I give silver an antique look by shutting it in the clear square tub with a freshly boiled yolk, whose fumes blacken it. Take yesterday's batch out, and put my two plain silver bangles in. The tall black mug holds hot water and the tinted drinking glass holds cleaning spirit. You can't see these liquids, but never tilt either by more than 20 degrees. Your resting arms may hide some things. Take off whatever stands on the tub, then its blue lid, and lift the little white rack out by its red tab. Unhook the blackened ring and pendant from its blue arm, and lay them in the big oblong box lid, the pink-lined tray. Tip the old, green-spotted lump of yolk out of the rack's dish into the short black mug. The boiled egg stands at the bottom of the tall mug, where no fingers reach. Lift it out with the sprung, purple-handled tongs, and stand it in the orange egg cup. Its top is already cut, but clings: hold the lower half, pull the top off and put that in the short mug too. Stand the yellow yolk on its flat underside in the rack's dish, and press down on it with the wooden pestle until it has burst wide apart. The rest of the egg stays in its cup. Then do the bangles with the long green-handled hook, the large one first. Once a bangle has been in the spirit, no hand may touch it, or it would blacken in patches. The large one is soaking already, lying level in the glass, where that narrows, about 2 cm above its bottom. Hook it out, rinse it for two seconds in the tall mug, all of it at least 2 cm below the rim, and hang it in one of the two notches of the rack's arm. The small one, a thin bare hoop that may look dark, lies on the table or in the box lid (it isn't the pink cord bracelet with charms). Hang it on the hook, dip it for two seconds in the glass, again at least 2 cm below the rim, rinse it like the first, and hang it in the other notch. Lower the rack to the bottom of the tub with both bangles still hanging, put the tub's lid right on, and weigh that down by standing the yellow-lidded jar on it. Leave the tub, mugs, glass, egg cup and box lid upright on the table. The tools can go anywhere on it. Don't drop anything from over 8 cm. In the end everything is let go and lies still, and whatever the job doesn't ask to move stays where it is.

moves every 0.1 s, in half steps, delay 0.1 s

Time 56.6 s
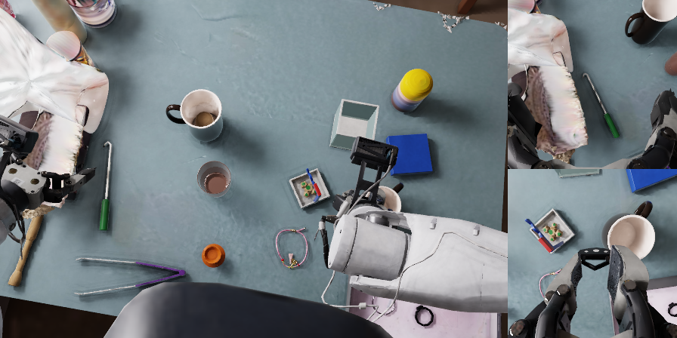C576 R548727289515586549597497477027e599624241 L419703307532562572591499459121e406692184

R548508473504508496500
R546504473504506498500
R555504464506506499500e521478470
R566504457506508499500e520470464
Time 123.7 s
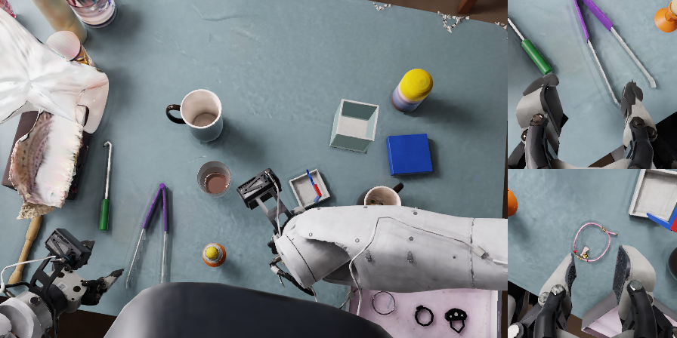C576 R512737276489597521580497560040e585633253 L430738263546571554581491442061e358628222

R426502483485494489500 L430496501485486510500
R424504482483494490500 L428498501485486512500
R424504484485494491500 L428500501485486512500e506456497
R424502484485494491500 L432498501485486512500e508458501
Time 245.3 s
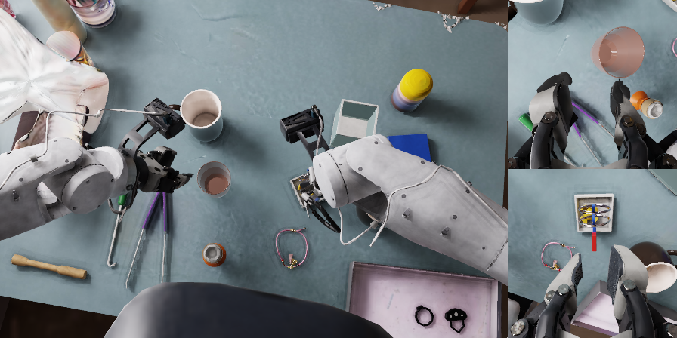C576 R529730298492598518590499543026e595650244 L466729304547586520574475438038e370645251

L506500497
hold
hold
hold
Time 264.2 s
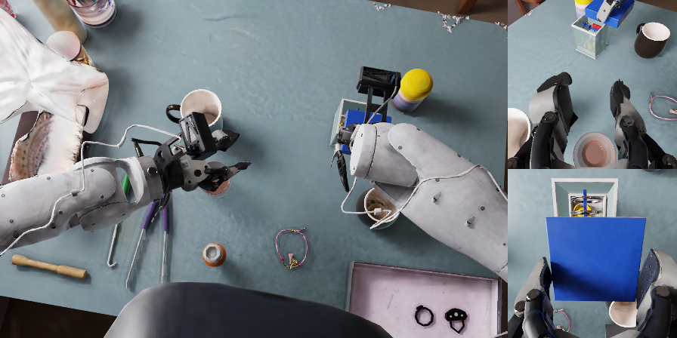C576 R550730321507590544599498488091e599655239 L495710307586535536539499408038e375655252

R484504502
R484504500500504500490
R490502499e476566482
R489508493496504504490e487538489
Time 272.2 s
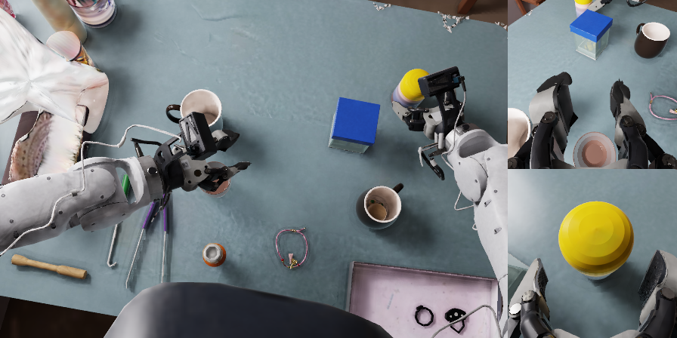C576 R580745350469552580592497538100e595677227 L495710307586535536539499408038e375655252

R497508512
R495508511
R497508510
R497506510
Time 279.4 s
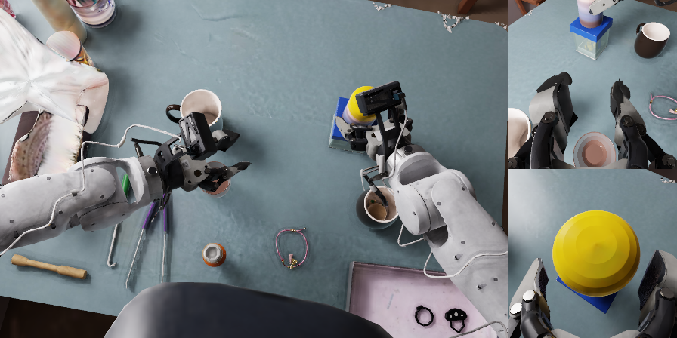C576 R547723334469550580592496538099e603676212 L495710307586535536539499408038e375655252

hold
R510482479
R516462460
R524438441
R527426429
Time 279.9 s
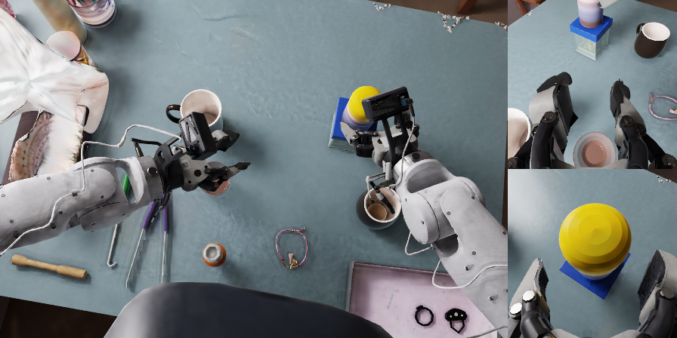C576 R550717327468551580592497538099e608671206 L495710307586535536539499408038e375655252

R531420425
R529420425
R524432437
R519444450
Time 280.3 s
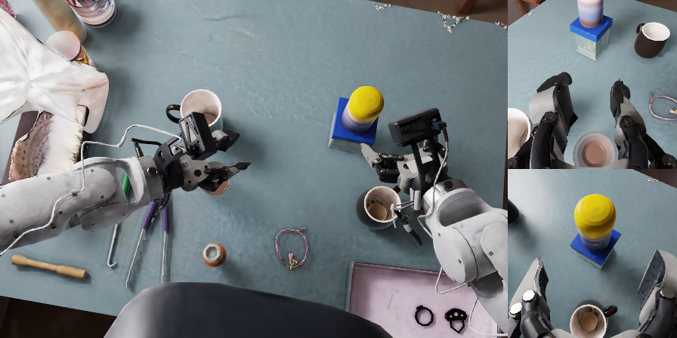C576 R554703314468550580592497538099e615660196 L495710307586535536539499408038e375655252

R511472473
R505490491
hold
hold
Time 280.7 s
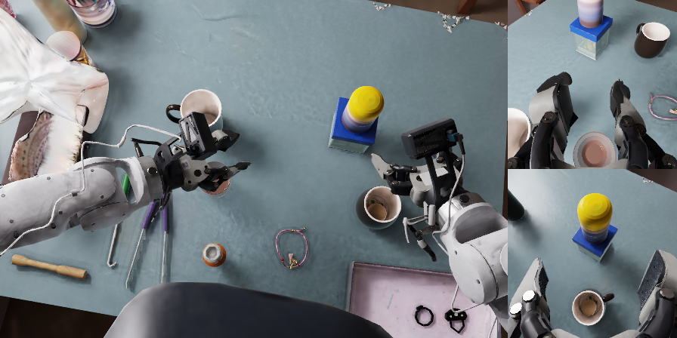C576 R556698309468550580592496539099e618652191 L495710307586535536539499408038e375655252

hold
hold
hold
hold
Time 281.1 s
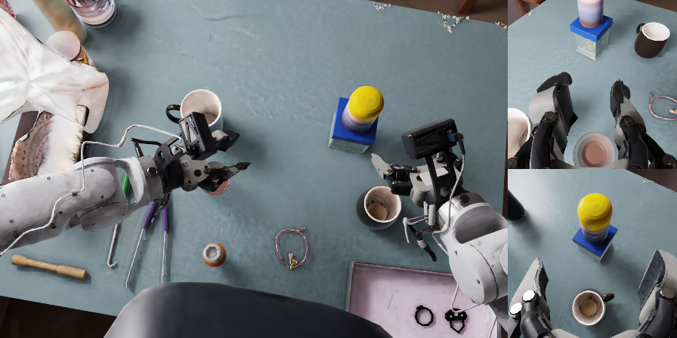C576 R556698309468550580592496539099e618652191 L495710307586535536539499408038e375655252

hold
hold
hold
hold
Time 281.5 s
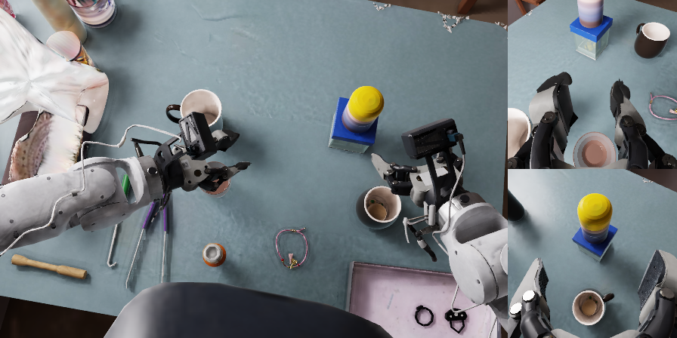C576 R556698309469550580592496539099e618652191 L495710307586535536539499408038e375655252

hold
hold
hold
hold
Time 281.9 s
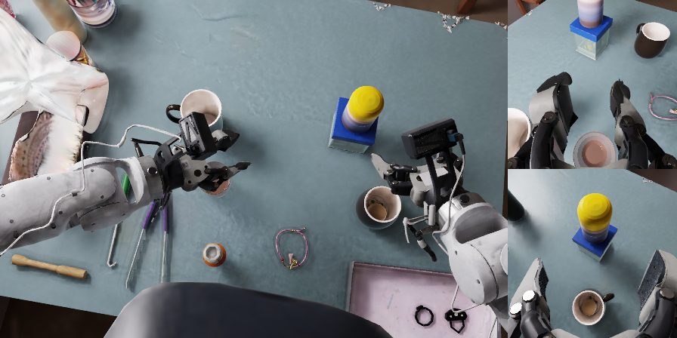C576 R556698309469550580592496539099e618652191 L495710307586535536539499408038e375655252

done
